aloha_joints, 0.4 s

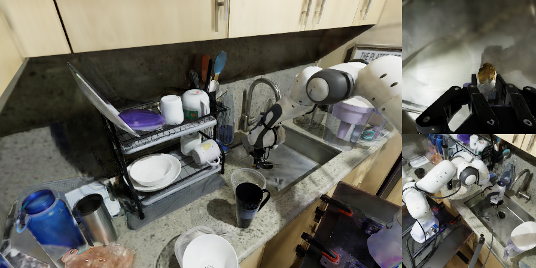R joints -22 59 -4 -97 9 158 100, 574 -282 38, 3 -1 -100, 74 -68 3, 35. Camera 214 589 803, 58 -63 -52, -75 -67 -2
[-0.389, 1.025, -0.064, -1.697, 0.157, 2.752, 1.737, 0.39]

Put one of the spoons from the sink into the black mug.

[-0.366, 0.961, -0.084, -1.756, 0.155, 2.708, 1.756, 0.00]
